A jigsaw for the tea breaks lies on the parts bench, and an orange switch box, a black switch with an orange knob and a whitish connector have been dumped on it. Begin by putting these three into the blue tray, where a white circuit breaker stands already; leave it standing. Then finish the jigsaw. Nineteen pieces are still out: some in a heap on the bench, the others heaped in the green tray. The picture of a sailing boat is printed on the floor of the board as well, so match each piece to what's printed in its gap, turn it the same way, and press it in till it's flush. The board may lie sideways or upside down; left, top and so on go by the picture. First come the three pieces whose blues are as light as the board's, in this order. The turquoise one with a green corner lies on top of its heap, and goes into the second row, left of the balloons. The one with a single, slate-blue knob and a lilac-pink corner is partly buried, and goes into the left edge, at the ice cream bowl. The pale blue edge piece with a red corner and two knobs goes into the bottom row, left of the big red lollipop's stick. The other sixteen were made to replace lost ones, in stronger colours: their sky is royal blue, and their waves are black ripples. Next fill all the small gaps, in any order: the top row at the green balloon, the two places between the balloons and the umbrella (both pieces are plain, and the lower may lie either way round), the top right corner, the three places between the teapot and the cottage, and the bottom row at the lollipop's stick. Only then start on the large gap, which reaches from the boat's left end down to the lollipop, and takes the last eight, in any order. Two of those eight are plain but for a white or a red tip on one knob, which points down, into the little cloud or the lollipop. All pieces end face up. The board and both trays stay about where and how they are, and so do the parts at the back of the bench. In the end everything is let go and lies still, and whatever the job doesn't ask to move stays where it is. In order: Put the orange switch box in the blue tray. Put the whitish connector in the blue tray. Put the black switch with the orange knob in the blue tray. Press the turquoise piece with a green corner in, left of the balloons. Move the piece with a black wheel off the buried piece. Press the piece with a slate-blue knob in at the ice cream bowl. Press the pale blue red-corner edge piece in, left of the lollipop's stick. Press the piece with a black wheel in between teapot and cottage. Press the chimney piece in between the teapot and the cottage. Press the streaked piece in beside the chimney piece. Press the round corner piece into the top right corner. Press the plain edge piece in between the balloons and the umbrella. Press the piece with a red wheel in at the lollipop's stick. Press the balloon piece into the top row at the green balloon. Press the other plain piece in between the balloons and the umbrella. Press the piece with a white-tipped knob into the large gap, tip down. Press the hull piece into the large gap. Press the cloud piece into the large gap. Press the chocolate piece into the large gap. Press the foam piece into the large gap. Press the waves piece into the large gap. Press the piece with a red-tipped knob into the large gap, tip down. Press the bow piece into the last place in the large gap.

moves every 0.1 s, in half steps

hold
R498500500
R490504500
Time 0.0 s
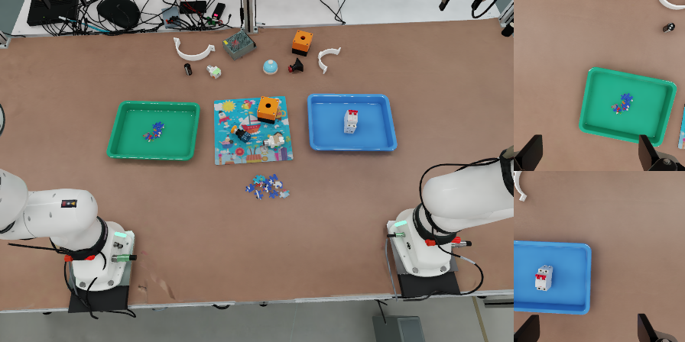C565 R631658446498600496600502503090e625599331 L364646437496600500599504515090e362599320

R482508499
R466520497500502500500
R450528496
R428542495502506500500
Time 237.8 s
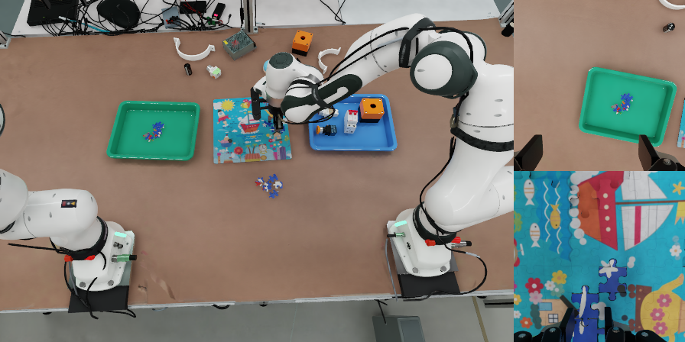C565 R509766420500600501492499600024e595632375 L364646437496600500599504515090e362599320

R504502490498500500474
R504504490498500500490
R504508490
R504510490
R504514490
R504516490
R504516490
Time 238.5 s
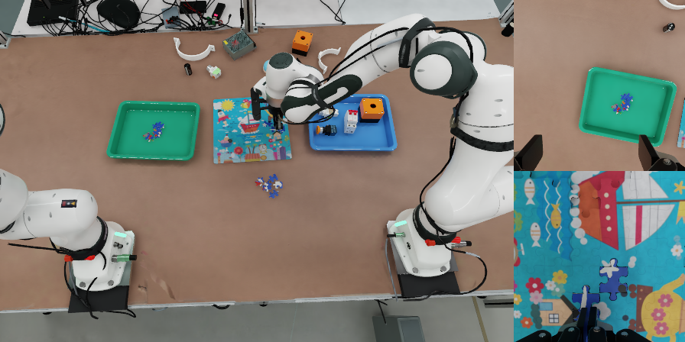C565 R509766420500600501492499600006e595632375 L364646437496600500599504515090e362599320

R502518492
R502516492
R502516492
R500514492
R500514492
R500512494
R500510496
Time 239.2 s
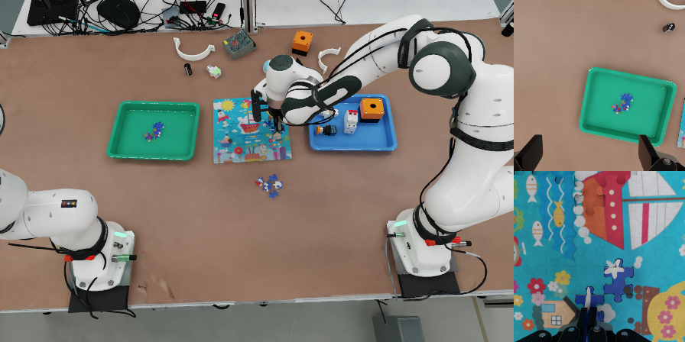C565 R509768419500600500491500600006e595632376 L364646437496600500599504515090e362599320

R500504500
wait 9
R500496500
R500490500
R500482498
R500476496
R501466484
R501458472
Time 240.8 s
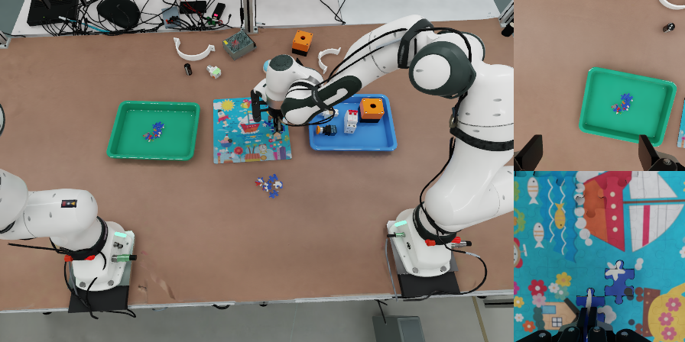C565 R508767418500600500491500600006e595632375 L364646437496600500599504515090e362599320

R506450448500504500494
R511444428500506498514
R518444403500506498500
R523444385500508496500
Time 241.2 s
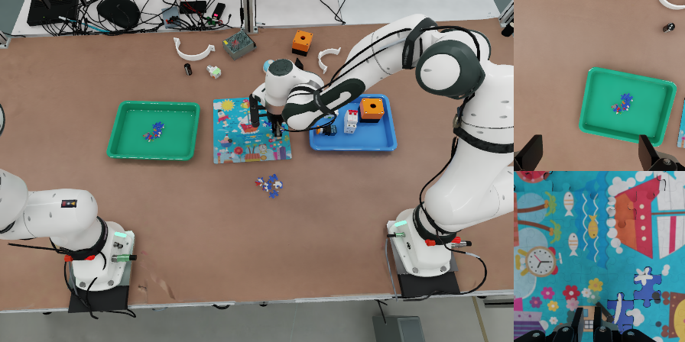C565 R507765411499600499492501600014e596629373 L364646437496600500599504515090e362599320

R528452365500508496520
R530458355500510496514
R533468349500512498514
R533476349502512498500
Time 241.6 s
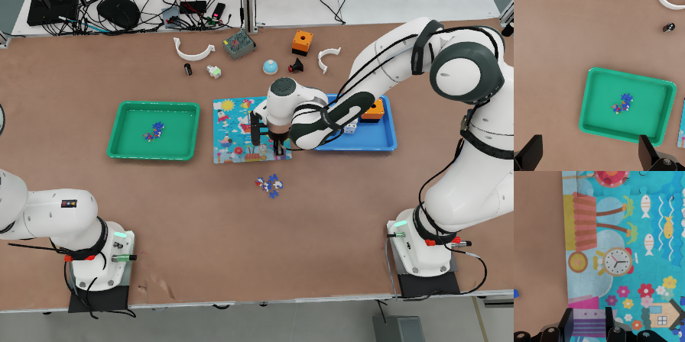C565 R508762388498600499495501600034e596621365 L364646437496600500599504515090e362599320

R530484357502512496500
R530490367502512496500
R525494389502512496500
R522498407504510496500
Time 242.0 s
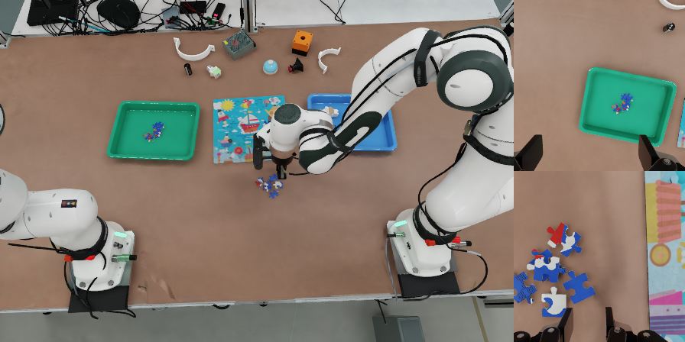C565 R510764367499600498499502600034e594616358 L364646437496600500599504515090e362599320

R519500433504508496500
R516502455506506498500
R513502481506506498500
R510500498508504498500
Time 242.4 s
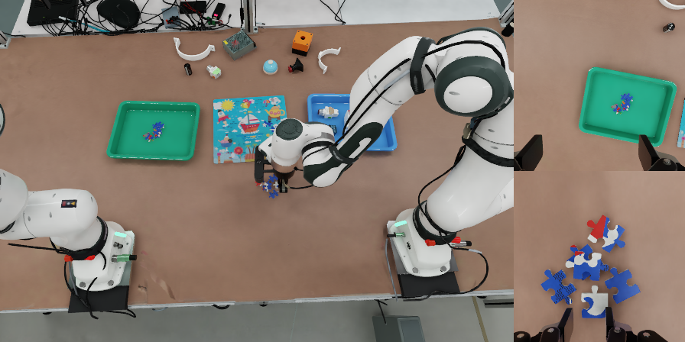C565 R512767357499600497502503600034e592616356 L364646437496600500599504515090e362599320

R510498508508502498500
R506496510506502498500
R504492510506502498500
R504490508506502498500
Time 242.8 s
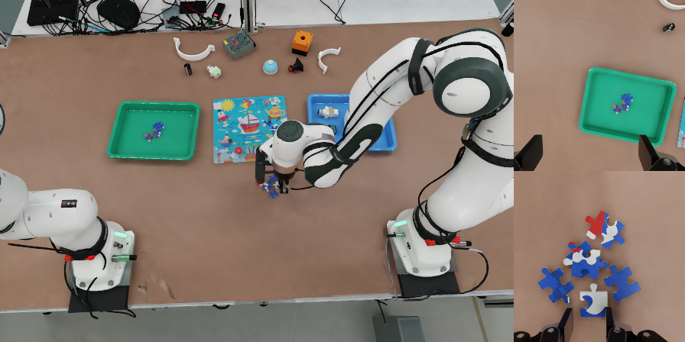C565 R512768358500600497502503600034e591616356 L364646437496600500599504515090e362599320

R502490508
R502490508
R502490508
R502490508
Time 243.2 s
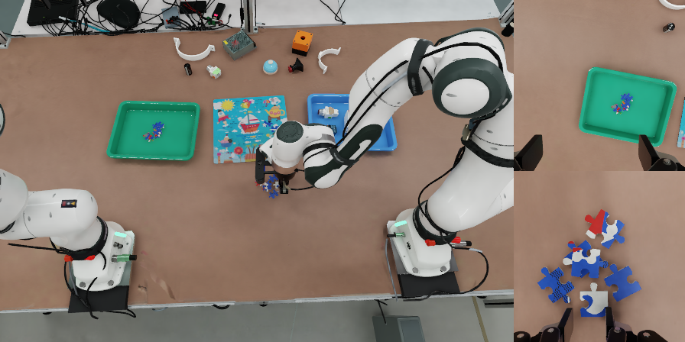C565 R513768358500600498503502600034e591616355 L364646437496600500599504515090e362599320

R500488508
R500488508
R502492506
R504496504
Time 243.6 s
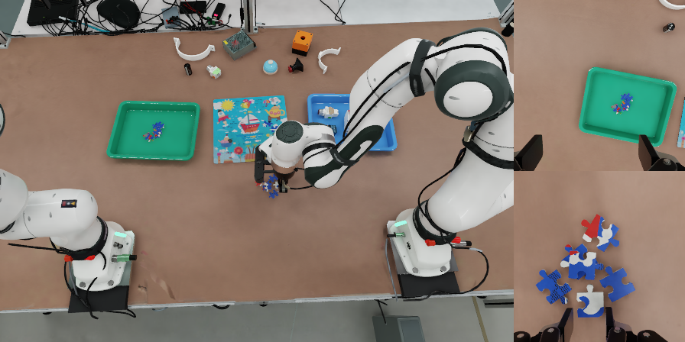C565 R512766359499600500503500600034e591615354 L364646437496600500599504515090e362599320

R508500500
R508504498
R508504496
R504502498
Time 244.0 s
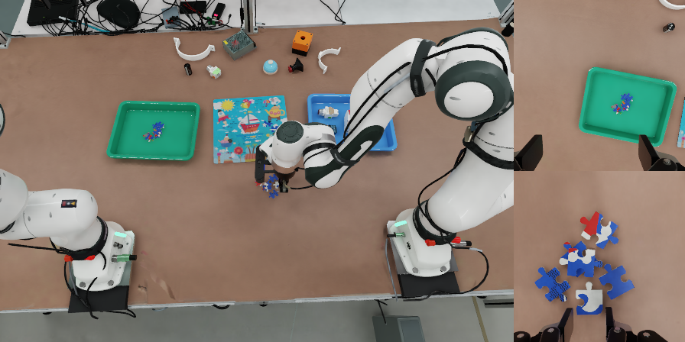C565 R512767359500600500503500600034e591615353 L364646437496600500599504515090e362599320

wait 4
R498502500
hold
R496504500
R496506500
R496508500
R494510500
R494512500
R494514500
R494516500
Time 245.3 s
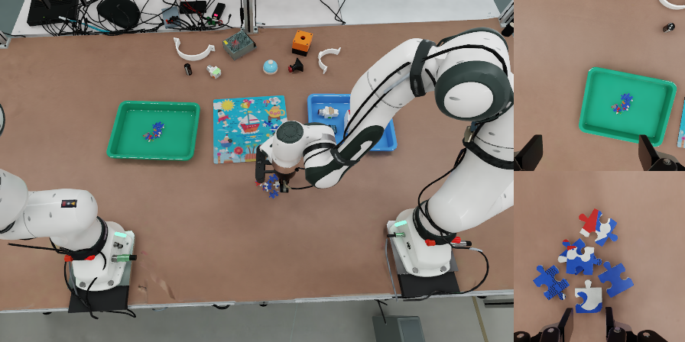C565 R513767359501600501503499600034e591615353 L364646437496600500599504515090e362599320

R494516498
R494516498
R494516496
R494516496
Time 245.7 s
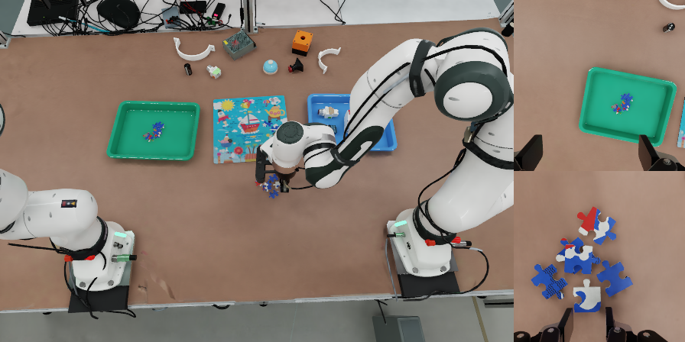C565 R513767359501600501503499600034e591615353 L364646437496600500599504515090e362599320

R494516496
R494516496
R492516494
R492514494
R490510496
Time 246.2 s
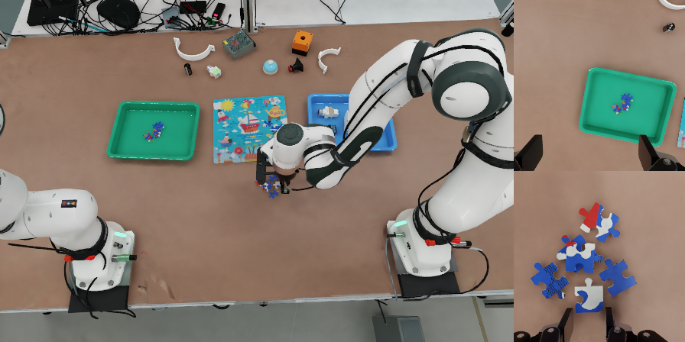C565 R514769359501600501503499600034e590616354 L364646437496600500599504515090e362599320

R488506499
R490502504
R494500504
hold
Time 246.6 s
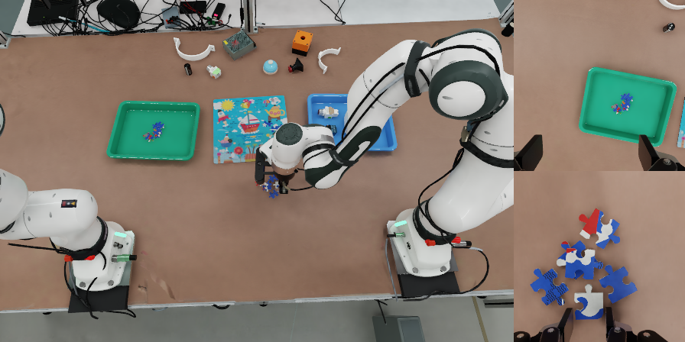C565 R512769359500600500503500600034e589616355 L364646437496600500599504515090e362599320

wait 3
R500498500
R500496500
R500496500500500500482
R500496500500500500482
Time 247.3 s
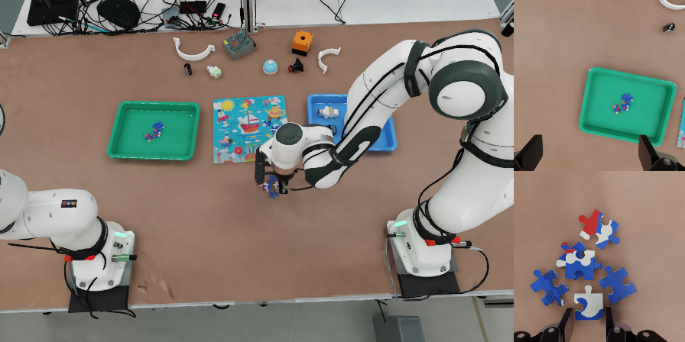C565 R512769359500600500503500600030e589617355 L364646437496600500599504515090e362599320

R502496500500500500483
R504496500500500500491
R504490500500500500491
R504484500500500500491
R504474502
R504466504
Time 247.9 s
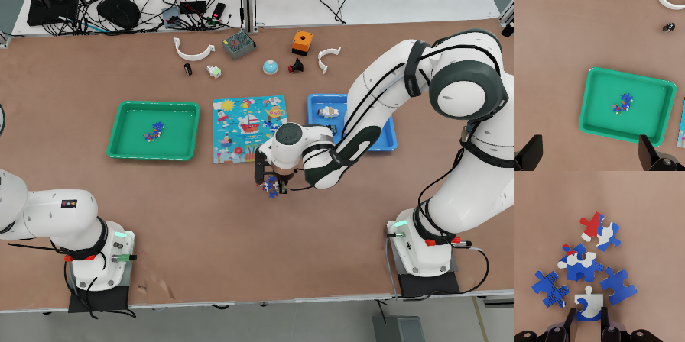C565 R512769359500600500503500600026e590616355 L364646437496600500599504515090e362599320

R505456512
R509450522
R514450541
R516450555500496496490
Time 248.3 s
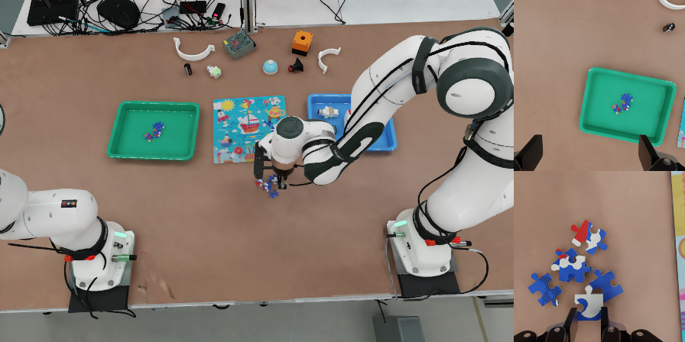C565 R511764363498600501504500600026e593615355 L364646437496600500599504515090e362599320

R517454577498494496490
R514458591498494496490
R513464611498494496490
R511468625496496496490
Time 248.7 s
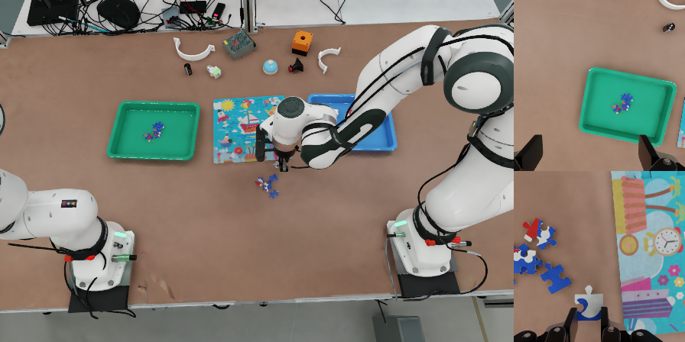C565 R513760378499600503502497600026e597614357 L364646437496600500599504515090e362599320

R508476636494494496490
R504486646492494498490
R499498654490494500490
R497506658488494499490
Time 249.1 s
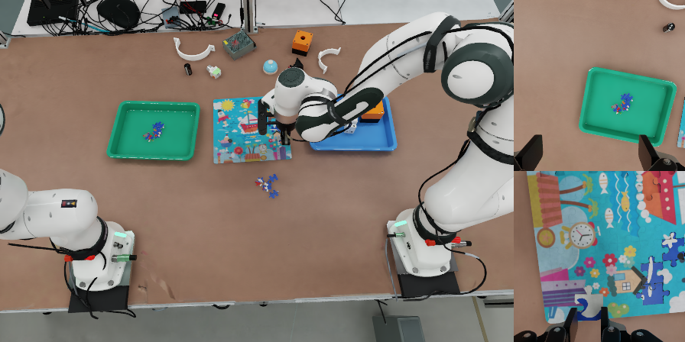C565 R515756403500600505500495600026e600617363 L364646437496600500599504515090e362599320

R493512658488494499490
R491516658488494501490
R487520650490492502490
R488522642490492502490
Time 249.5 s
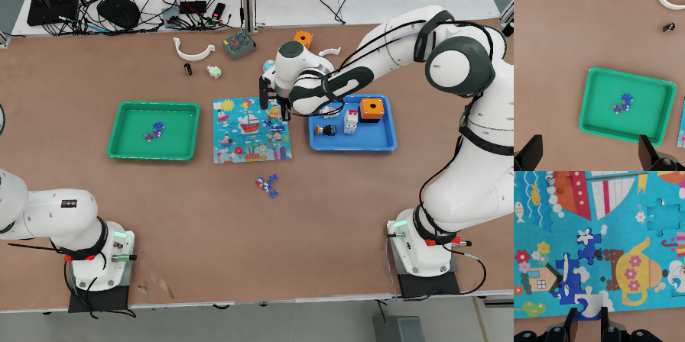C565 R516758428501600504499496600026e600627373 L364646437496600500599504515090e362599320

R487522626490492502490
R487522616492492502490
R486522595492494502490
R487520579494494500490
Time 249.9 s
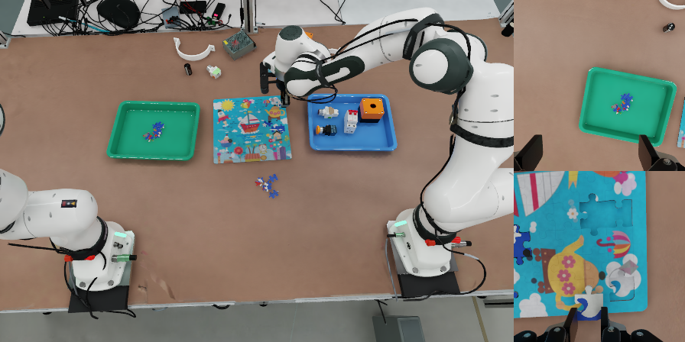C565 R517762446500600502498498600026e599637381 L364646437496600500599504515090e362599320

R485518557494494500490
R484514541494492500490
R485508523496492500490
R487502511496494500490
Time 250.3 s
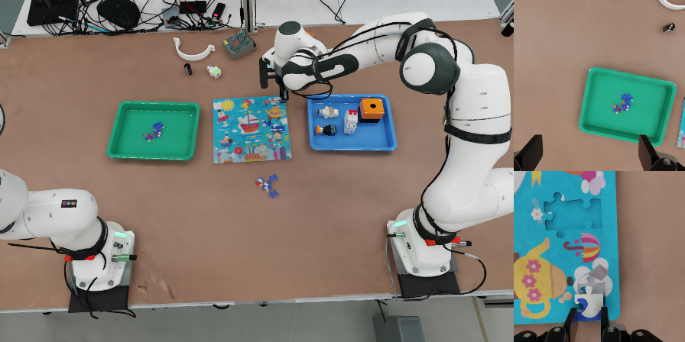C565 R516765453500600501497498600026e598644384 L364646437496600500599504515090e362599320

R492498504496494500490
R494494500496494498490
R496492498496494498490
R496492498496494498490
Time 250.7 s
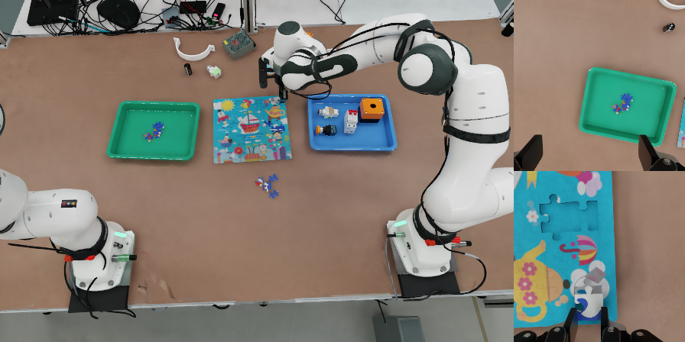C565 R515766454500600501497499600026e597645385 L364646437496600500599504515090e362599320

R496492498496494498490
R496494498496494500490
R496496496
R496500496
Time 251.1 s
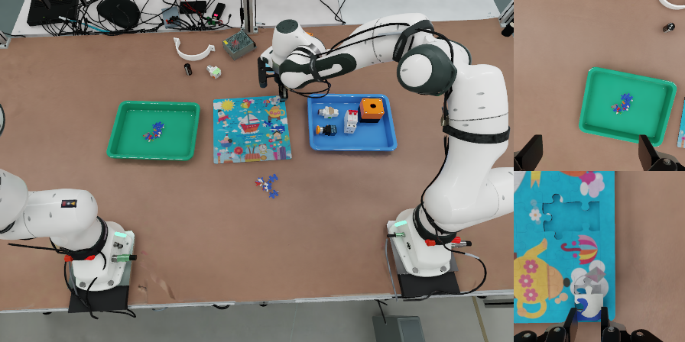C565 R515765454501600501494499600026e597645384 L364646437496600500599504515090e362599320

R496500494
R496500494
R498500496
R498498496
